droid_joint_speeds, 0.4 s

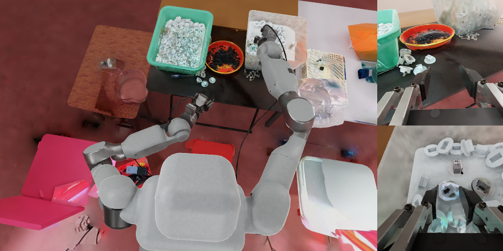R joints 24 65 -73 35 112 -23 18, 898 -315 109, 77 -11 -63, -14 -99 0, 33. L joints 26 -59 36 -108 -57 20 -39, 566 -59 66, 82 -43 -39, -47 -88 0, 45. Camera -6 19 1139, 34 1 -94, 8 -100 1

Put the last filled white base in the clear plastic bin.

[0.00, 0.01, 0.00, 0.00, -0.01, 0.00, 0.01, 0.54, 0.00, 0.00, 0.00, 0.00, 0.00, 0.00, 0.00, 0.54]
